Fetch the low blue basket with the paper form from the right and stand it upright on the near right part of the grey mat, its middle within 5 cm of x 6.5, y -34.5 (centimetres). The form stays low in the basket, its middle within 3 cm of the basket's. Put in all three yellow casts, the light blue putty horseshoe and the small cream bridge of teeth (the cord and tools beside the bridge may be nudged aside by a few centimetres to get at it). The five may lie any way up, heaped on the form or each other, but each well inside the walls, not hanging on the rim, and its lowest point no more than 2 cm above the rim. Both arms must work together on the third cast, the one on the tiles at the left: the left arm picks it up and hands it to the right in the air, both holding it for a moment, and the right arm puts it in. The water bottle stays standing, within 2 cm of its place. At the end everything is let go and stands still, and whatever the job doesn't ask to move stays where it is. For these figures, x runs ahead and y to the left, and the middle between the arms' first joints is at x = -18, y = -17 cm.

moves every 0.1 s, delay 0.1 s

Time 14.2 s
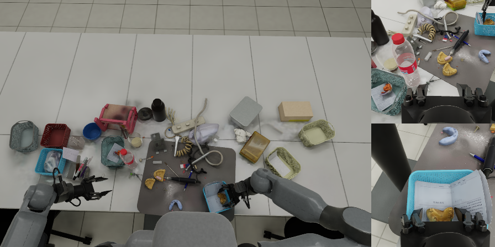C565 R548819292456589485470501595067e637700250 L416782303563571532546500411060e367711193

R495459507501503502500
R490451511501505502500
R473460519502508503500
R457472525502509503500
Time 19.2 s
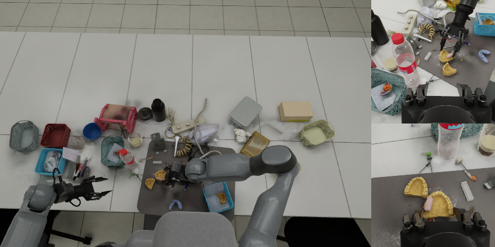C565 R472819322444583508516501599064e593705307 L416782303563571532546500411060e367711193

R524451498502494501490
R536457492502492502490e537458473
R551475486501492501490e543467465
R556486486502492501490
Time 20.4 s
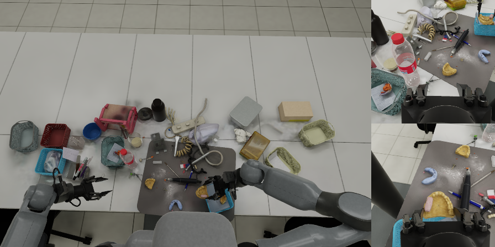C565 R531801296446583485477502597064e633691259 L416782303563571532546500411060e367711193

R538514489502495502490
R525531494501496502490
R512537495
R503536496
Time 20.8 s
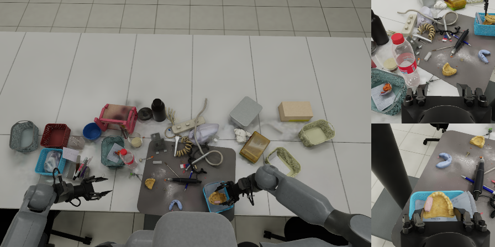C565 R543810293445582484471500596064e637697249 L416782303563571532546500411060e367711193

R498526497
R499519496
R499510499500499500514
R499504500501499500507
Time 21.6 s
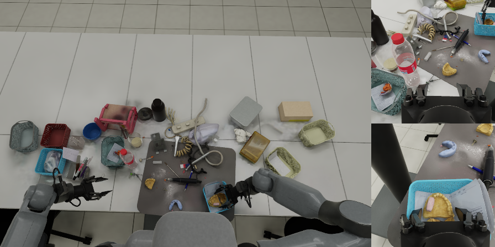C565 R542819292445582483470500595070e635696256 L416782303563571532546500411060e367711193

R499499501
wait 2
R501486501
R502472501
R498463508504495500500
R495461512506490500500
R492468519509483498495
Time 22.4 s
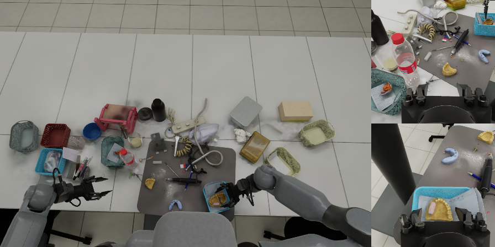C565 R543809292447583480464500593070e636695253 L416782303563571532546500411060e367711193

R490477523510478497495
R488487525510475495490
R487494526510475495493
R486499525510475495489e471483548
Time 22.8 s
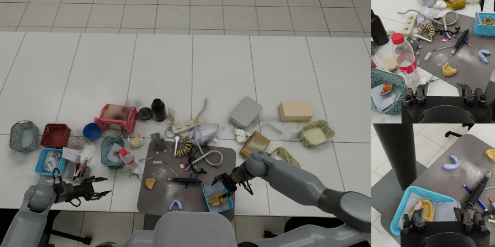C565 R539800300457587477438490578062e630686265 L416782303563571532546500411060e367711193

R485501525510476495492e470488544
R484503524509476495488
R484503525509475495492
R483505526509475496489
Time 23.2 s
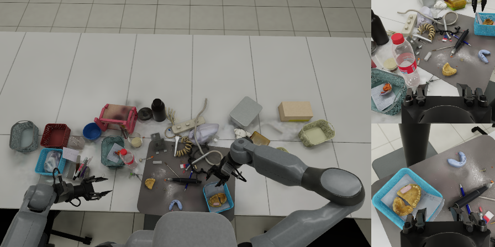C565 R533801312473594477412486546048e617680283 L416782303563571532546500411060e367711193

R482506525510476496492
R483508524510476496488
R483508523509475496492
R483510523509476495489
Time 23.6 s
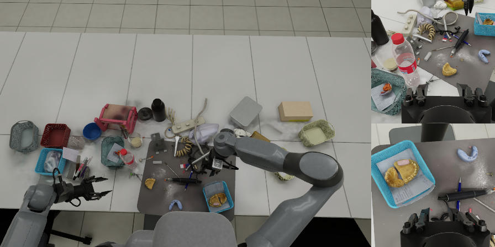C565 R527803322486598483401488511035e604678295 L416782303563571532546500411060e367711193

R482511522509476496492
R482513520509476496488e474511520
R483514521509477496492e475512518
R483514517507478497490
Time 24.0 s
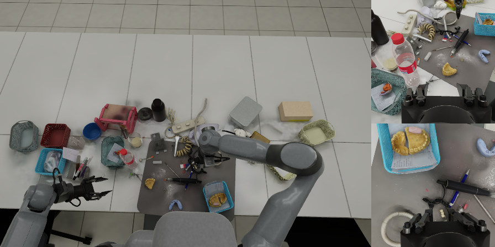C565 R522808332497600494403495476023e594680303 L416782303563571532546500411060e367711193

R484513516507480497494
R491508508504489498500
R495503500501497500500
hold
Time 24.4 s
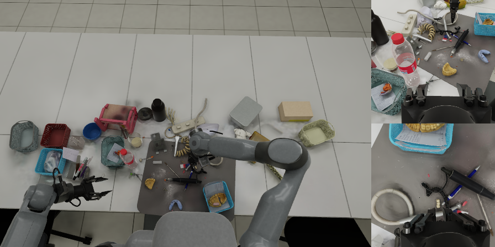C565 R518811336500600500409500459017e588683307 L416782303563571532546500411060e367711193

hold
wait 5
R501509499500499500500
R501519497500498500500
R501527495
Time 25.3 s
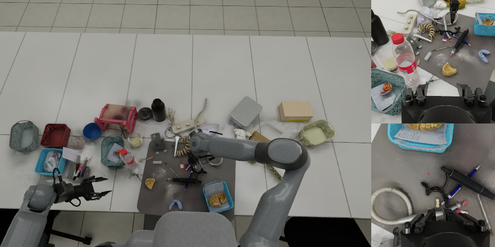C565 R517814336499600501409500458017e587685308 L416782303563571532546500411060e367711193

R501529496499499499500e488510508
R501526497e485506508
R501521499
R501516499
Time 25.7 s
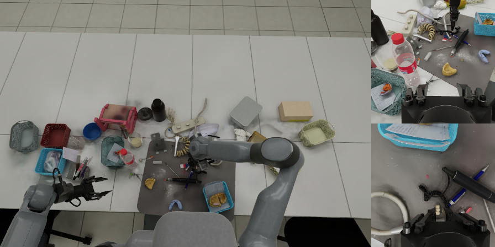C565 R518824335500600500410500457017e585689310 L416782303563571532546500411060e367711193

R500512499
R500507499500499500482
R500503500500499500482e493496502
R501501500500500499490e494494501
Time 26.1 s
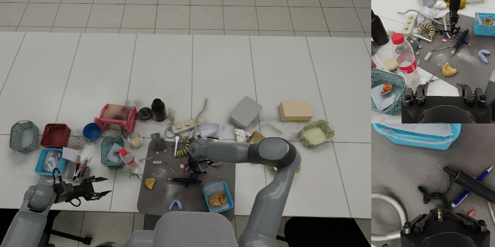C565 R517827335499600500410499457007e584691311 L416782303563571532546500411060e367711193

R501500500500500499494
R501500500500500499494
R501500500500500499494
hold
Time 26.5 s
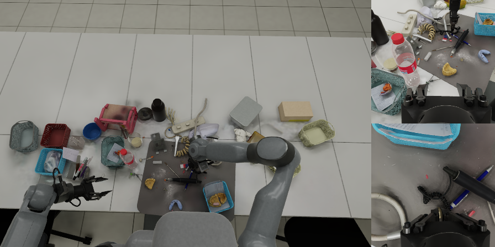C565 R517827335500600500410500457007e583689311 L416782303563571532546500411060e367711193

hold
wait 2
R501488499
R502475499
R500462501499507501494
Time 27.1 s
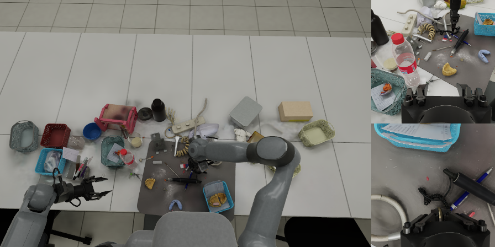C565 R518823333501600499410501456007e583686310 L416782303563571532546500411060e367711193

R500457502497515502494
R502457500496521502494
R505459497496524502494e513470484
R511467488496525502494e521475481
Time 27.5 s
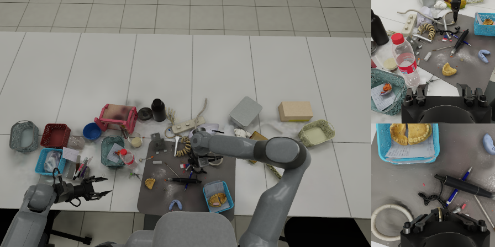C565 R519810331498600493402497479007e587678306 L416782303563571532546500411060e367711193

R518474482496524502494
R523485474495524502494
R524491472495525502494
R524495469494525502494
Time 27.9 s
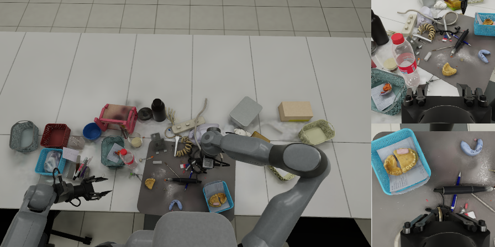C565 R525801323493599487401495514007e596671298 L416782303563571532546500411060e367711193

R524496469494525502494
R524496470494525502494
R523496469494525502494
R522502470494525502494e542517462
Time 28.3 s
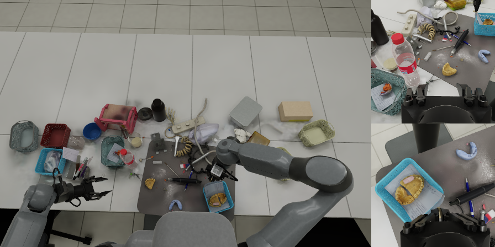C565 R535800310486597482413496548007e610672287 L416782303563571532546500411060e367711193

R521507470494525503494e541522460
R515520476494524503494
R510529483495522503494
R505533490497512501494
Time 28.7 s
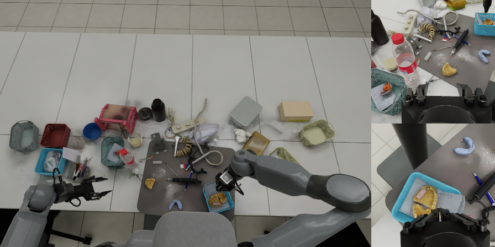C565 R542807300477595482436499577007e622680276 L416782303563571532546500411060e367711193

R502533493498504501494
R500526498
R500519498
R499509500500499500514
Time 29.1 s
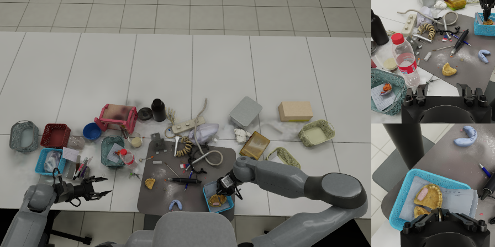C565 R543818298475595481439500580007e623685277 L416782303563571532546500411060e367711193

R500504500501499500511
R499501501501500500508e502504499
hold
hold
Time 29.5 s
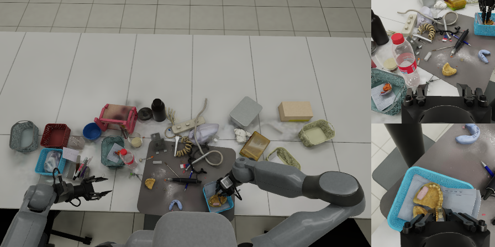C565 R543819298476595481439500579017e623686278 L416782303563571532546500411060e367711193

hold
hold
hold
hold
hold
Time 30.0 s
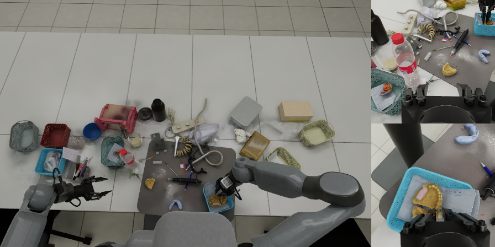C565 R543819298475595481439500579017e623686277 L416782303563571532546500411060e367711193

R501487500
R501473500
R491460505500505502500
R482453508500509503500
R463465510501514505511
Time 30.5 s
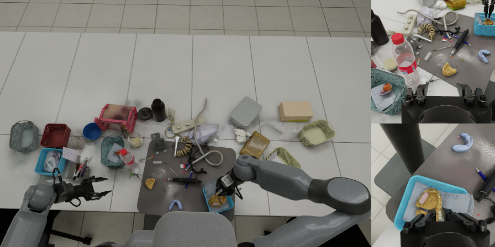C565 R540805298473594481444501583017e625683274 L416782303563571532546500411060e367711193

R449480512501518506511
R443495506499519506517
R441502504499518506512e485516530
R441506501498518506517e482520533
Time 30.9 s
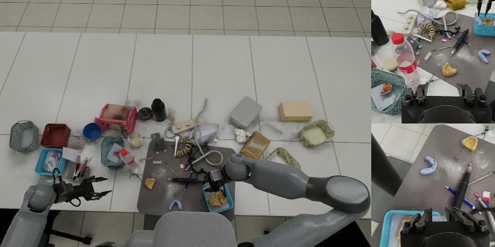C565 R521800304462592491469496595032e623684277 L416782303563571532546500411060e367711193

R440507501498518507512
R440510501498518506517
R439511499498518506512
R438512497498517507517e459523541
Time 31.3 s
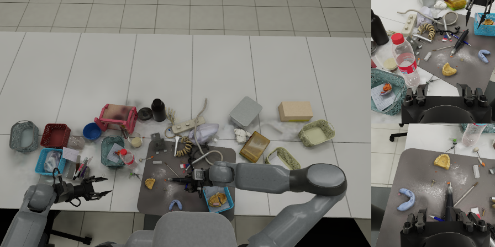C565 R495803309452587506503495600054e613695292 L416782303563571532546500411060e367711193

R438512497497517507512e453521541
R447512499498515505515
R449510498499513505509
R460508496498510504510e460516523
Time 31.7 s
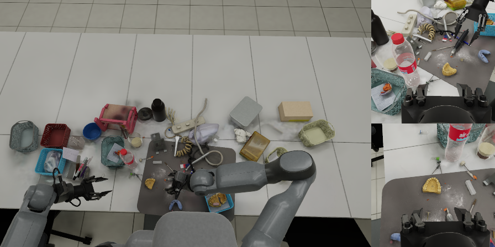C565 R477807311447584516526497597069e600703303 L416782303563571532546500411060e367711193

R467506496498508503506e464507519
R484504499500504501500
R492502497
R498501499
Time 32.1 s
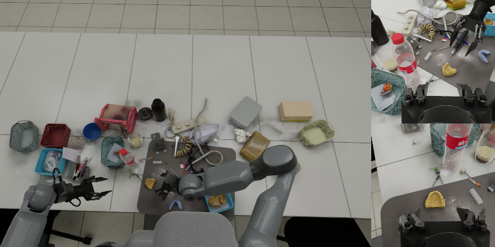C565 R467808311446582520535500594076e590708309 L416782303563571532546500411060e367711193

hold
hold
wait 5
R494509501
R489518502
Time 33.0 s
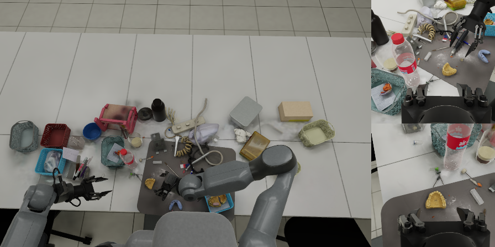C565 R466809311446582520535500594076e587709310 L416782303563571532546500411060e367711193

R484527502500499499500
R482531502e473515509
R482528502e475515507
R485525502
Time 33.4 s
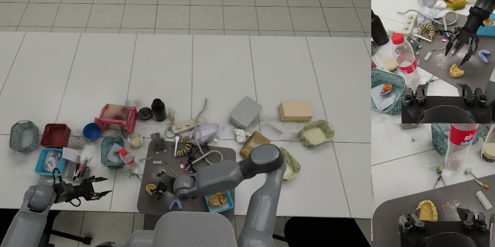C565 R460819313446582520535500594076e581714312 L416782303563571532546500411060e367711193

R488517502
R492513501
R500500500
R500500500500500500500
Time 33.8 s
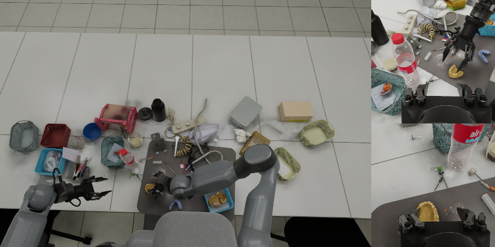C565 R456823314446581520534500594078e577717313 L416782303563571532546500411060e367711193

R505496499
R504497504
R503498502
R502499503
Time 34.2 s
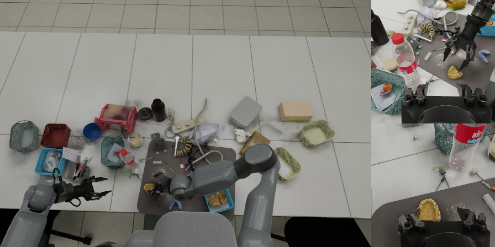C565 R457822313445581520534500594078e578716313 L416782303563571532546500411060e367711193

R502499503
R506493500500501500495
R510487498500502500495
R510487492500503499500
R507490487500504499500
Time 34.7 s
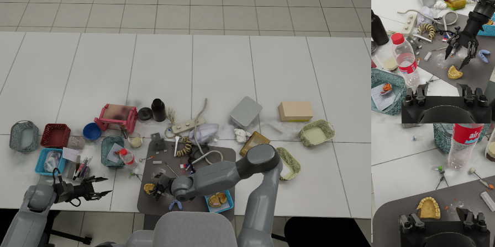C565 R460819311447582521536500593073e579716313 L416782303563571532546500411060e367711193

R500499484
R495507486499502500500
R491514492
R489516498
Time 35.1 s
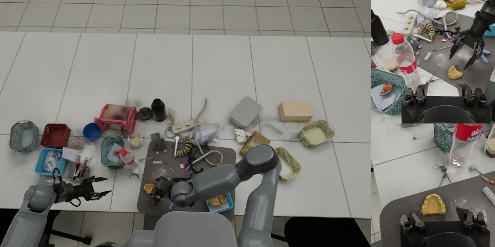C565 R459820307448582523539500592073e578718313 L416782303563571532546500411060e367711193

R491514502e493517499
R492512501e496517498
R495506499500500501460
R497502499500500501460
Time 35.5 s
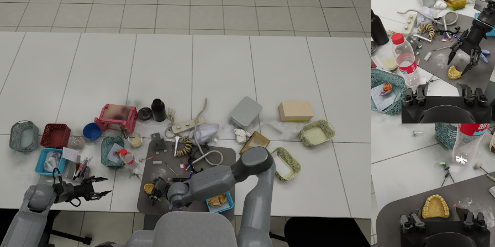C565 R456825308448582523539500592063e575723313 L416782303563571532546500411060e367711193

R499500499500500500460
R500500499500500500460
R500500499500500500460
R500500499500500500460
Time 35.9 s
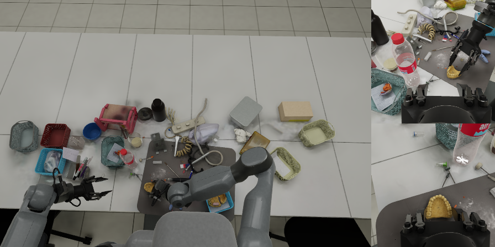C565 R456825308447582523539500592054e575723313 L416782303563571532546500411060e367711193

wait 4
R502486499
R505472498
R512455503501496501490
R518448504501493500490
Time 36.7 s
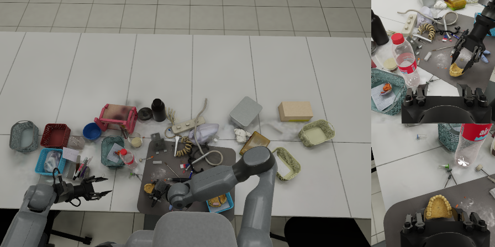C565 R457818305447582521537501593055e579719312 L416782303563571532546500411060e367711193

R538456506501491500490
R552467504502489501490e559445474
R567484505501490500490e564449463
R570490505501490499490
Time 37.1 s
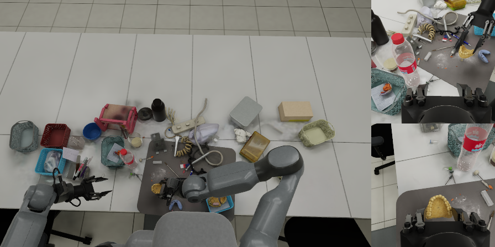C565 R474803302443582510518501598055e599701303 L416782303563571532546500411060e367711193

R571494505501490499490
R570494504501490500490
R569495504501491500490
R568494504501492500490
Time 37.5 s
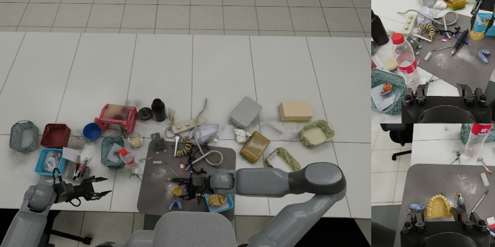C565 R498802300443582500501501600055e618691286 L416782303563571532546500411060e367711193

R568494505501491500490
R567494505501491501490
R567494505501491501490
R566494504501491500490
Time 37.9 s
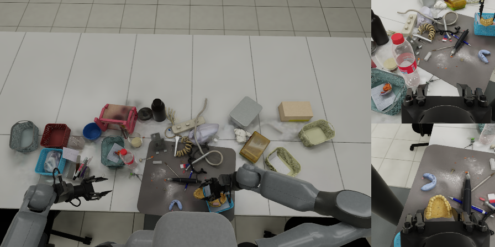C565 R524801297444582489482502598055e632690262 L416782303563571532546500411060e367711193

R560503505502492500490
R553512505502493501490e511522467
R535525503500497501490
R518533503
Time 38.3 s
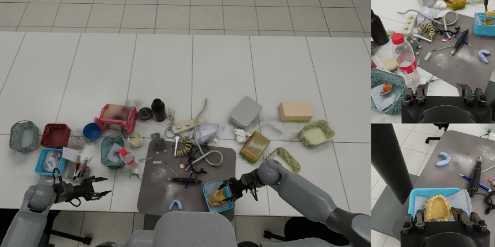C565 R546804296446582482469500595055e637695247 L416782303563571532546500411060e367711193

R508529498
R504521497
R502511499500500499514
R502505499500500499507
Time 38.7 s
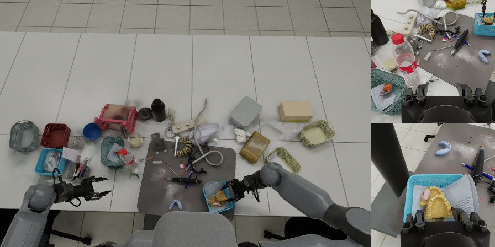C565 R549813296445582483470500595055e636695251 L416782303563571532546500411060e367711193

R501501500500500500505
hold
hold
hold
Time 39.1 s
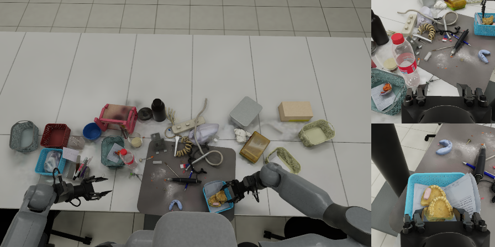C565 R550814296446582482470500595061e637695251 L416782303563571532546500411060e367711193

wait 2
R500485501
R499471501
R479463503503494500500
R461463503504488498500
R447478498505480495494
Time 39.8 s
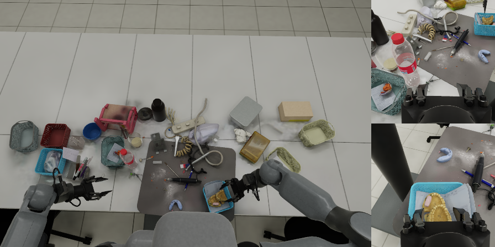C565 R543802296448583479464500593061e634692255 L416782303563571532546500411060e367711193

R440494495506476494494e457466583
R437505488505473493491e444476588
R435507487504473494494
R434509488504473494492
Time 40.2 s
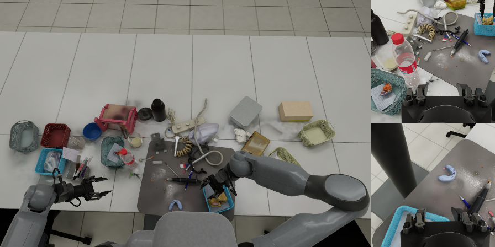C565 R519801295463589472436497576052e616682283 L416782303563571532546500411060e367711193

R435510490505474493494
R439510491505476494493
R444509491504478495495
R457508492503483496495e441510528
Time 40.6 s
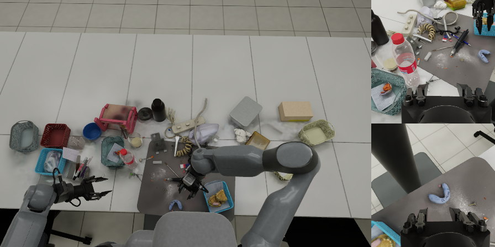C565 R496805293480593469415499552044e588680305 L416782303563571532546500411060e367711193

R466506494503486497500e455512519
R482504496501493499500
R492501498
hold
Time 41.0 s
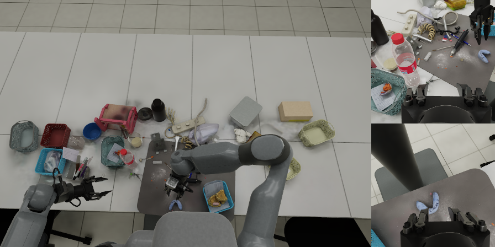C565 R488806292485594469409500542042e575683312 L416782303563571532546500411060e367711193

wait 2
R498510495
R497520491500501500500
R498530486499502499495
R498534484499501499495e495534508
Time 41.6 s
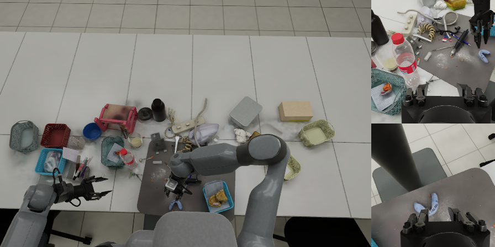C565 R487811291485594470410500543041e573686313 L416782303563571532546500411060e367711193

R497532485e497535506
R495527486
R496520492
R498515494
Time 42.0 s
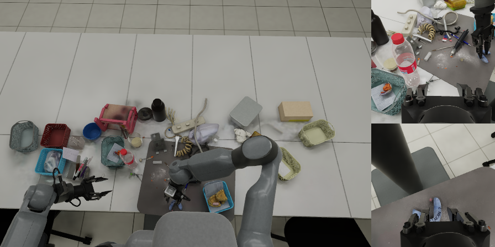C565 R485823286485594469410500544037e572697315 L416782303563571532546500411060e367711193

R499508497500501500462e503513500
R500503498500500500462e505510500
R500500499500500500474
R500499500500501500484
